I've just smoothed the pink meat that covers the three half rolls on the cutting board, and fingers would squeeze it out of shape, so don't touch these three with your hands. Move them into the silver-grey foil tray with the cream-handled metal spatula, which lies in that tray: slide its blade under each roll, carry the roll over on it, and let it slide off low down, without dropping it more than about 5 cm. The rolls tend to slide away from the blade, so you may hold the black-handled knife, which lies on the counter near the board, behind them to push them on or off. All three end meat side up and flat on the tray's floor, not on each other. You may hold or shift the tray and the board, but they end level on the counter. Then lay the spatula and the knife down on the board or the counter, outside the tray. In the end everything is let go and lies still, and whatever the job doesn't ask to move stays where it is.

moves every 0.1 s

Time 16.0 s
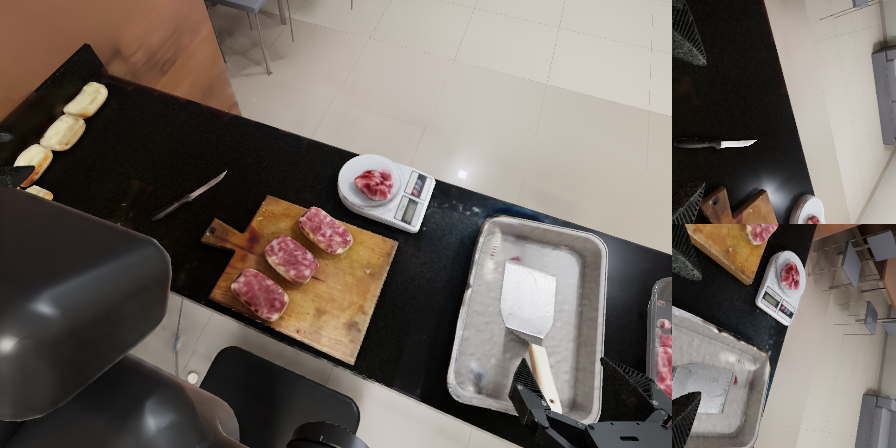C562 R566625269501559581600499499095e515637185 L366628354560559554569497428095e338638261

R502505496500498495462 L503505501
R503509493500495490462 L506510502
R504512490500496490466 L508513502499501501500
R505513490500496489480e469499486 L508513502e498497490
R504513490500495489495e469494481 L509513501e498496488
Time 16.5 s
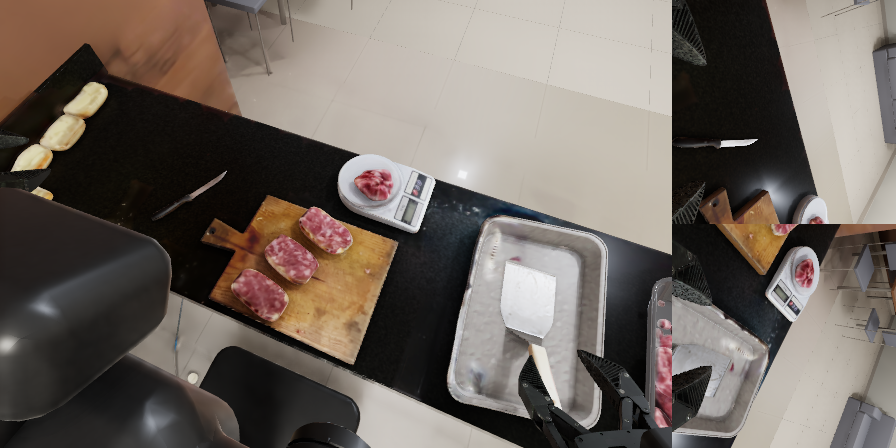C562 R567628267505557582597479509057e505639183 L370633356560559554568497427095e340639259

R504515486499496490500 L506513500
R504514488499496490500 L507513500499501501500
R505514489499496489500e476492486 L508514501
R505513490500496489500e479488482 L508514501
R503516487498495490500 L508514501
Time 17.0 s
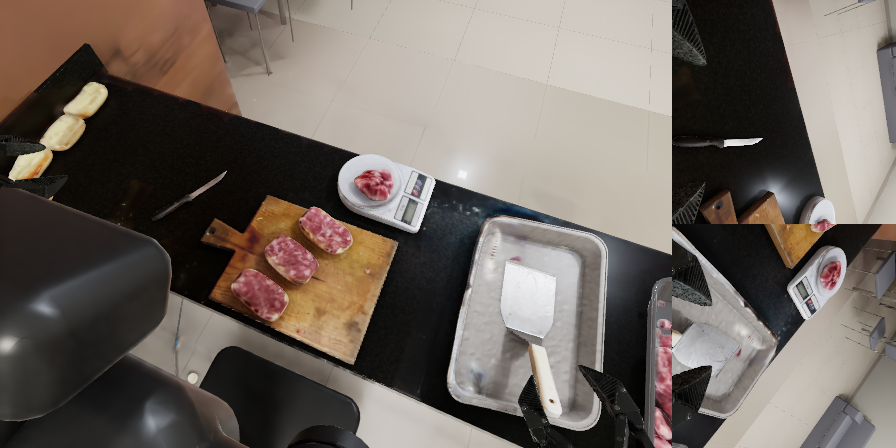C562 R570634262510556582589458518057e493636177 L373639357559560553568498427095e342639256

R503515488498495490500 L508514501499501501500
R504513490499496490500 L508513501e500498494
R504513490499496489500e488490489 L508514501
R504514490499496489500e490486485 L507515501
R503516488497495490500 L508514501499501500500
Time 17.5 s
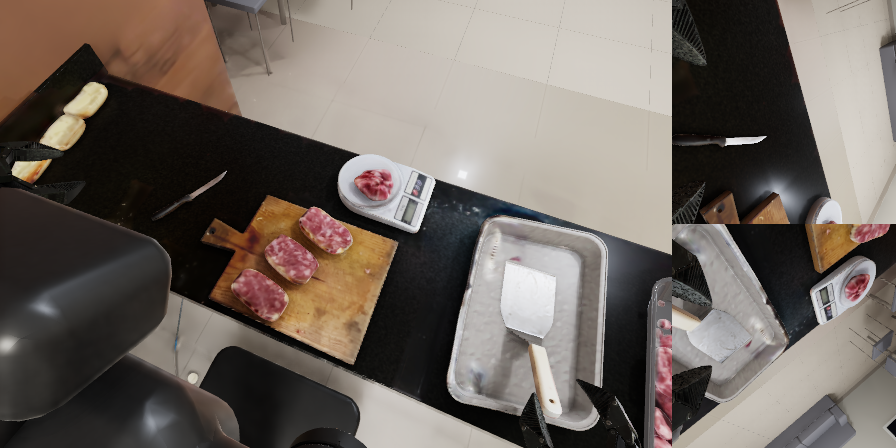C562 R572639258514555582578442525057e488633174 L376645358559561553568498426095e343640253

R504515489497495489500 L508514501
R504513490498495488500 L508514501499501501500
R504512490498496489500e497487488 L508514501
R505512491498496489500e499484485 L508514501
R503515489496495489500 L507514501499501500500
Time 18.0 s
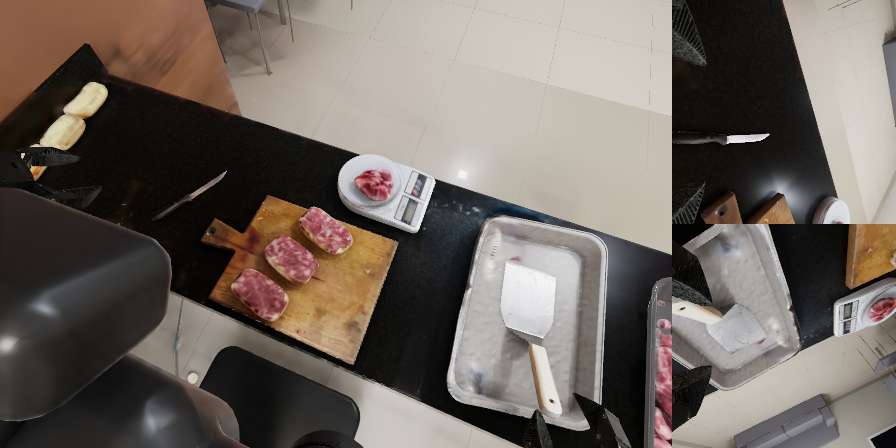C562 R574645253519554582558427535057e486629170 L380652359559562552567499425095e345641252

R503514490497495490500 L507514501e497497496
R504512491498495489500e502492493 L507514501499501501500e497497496
R505511491498495488500e503490492 L507515500
R503513489496495489500 L508514501
R504512490497496489500 L508514501
